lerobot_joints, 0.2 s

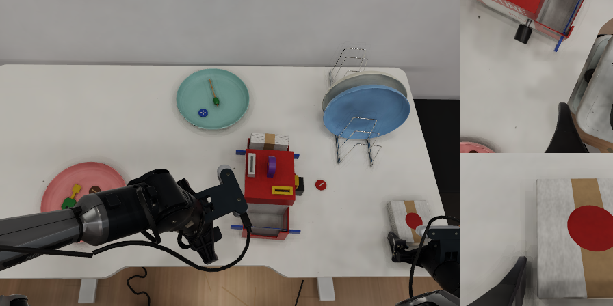R joints -74 143 -20 -57 -61 -31, 198 -447 15, 71 3 -70, 2 -100 -2, 99. L joints -58 92 -54 1 42 9, 176 27 198, 11 -22 -97, -92 -39 -2, 38. Camera -2 1 854, 44 -2 -90, -1 -100 2
{"right_j1.pos": -73.9, "right_j2.pos": 143.0, "right_j3.pos": -20.2, "right_j4.pos": -56.9, "right_j5.pos": -60.8, "right_j6.pos": -30.6, "right_grip.pos": 100, "left_j1.pos": -57.9, "left_j2.pos": 92.1, "left_j3.pos": -54.2, "left_j4.pos": 1.0, "left_j5.pos": 41.7, "left_j6.pos": 9.0, "left_grip.pos": 38}

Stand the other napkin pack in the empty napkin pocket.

{"right_j1.pos": -73.9, "right_j2.pos": 143.1, "right_j3.pos": -20.2, "right_j4.pos": -56.8, "right_j5.pos": -60.9, "right_j6.pos": -30.7, "right_grip.pos": 98, "left_j1.pos": -57.9, "left_j2.pos": 92.1, "left_j3.pos": -54.2, "left_j4.pos": 1.0, "left_j5.pos": 41.7, "left_j6.pos": 9.0, "left_grip.pos": 37}
